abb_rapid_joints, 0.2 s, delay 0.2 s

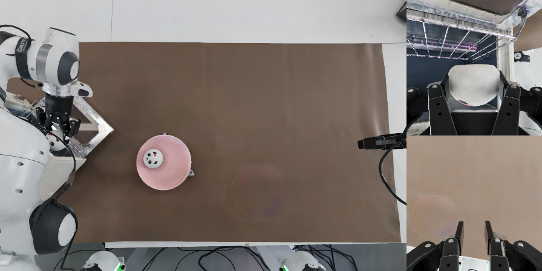R joints 74 -40 -61 -112 -26 93 17, 486 -433 309, -1 15 -99, 7 -99 -15, 29. L joints -7 51 2 -56 20 50 24, 517 487 138, -82 31 -48, -35 -94 1, 60. Camera 448 -7 879, 11 0 -99, 0 -100 0
T_ROB_R: MoveAbsJ [73.8,-40.2,-60.9,-111.7,-26.2,93.0,16.6], vmax, fine, tool0;
T_ROB_R: g_MoveTo 29.2;
T_ROB_L: MoveAbsJ [-7.5,50.8,1.6,-55.7,20.4,49.5,23.9], vmax, fine, tool0;
T_ROB_L: g_MoveTo 60.2;

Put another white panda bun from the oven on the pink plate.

T_ROB_R: g_MoveTo 29.1;
T_ROB_L: MoveAbsJ [-20.8,40.9,-4.9,-72.3,33.5,60.5,31.2], vmax, fine, tool0;
T_ROB_L: g_MoveTo 20.2;
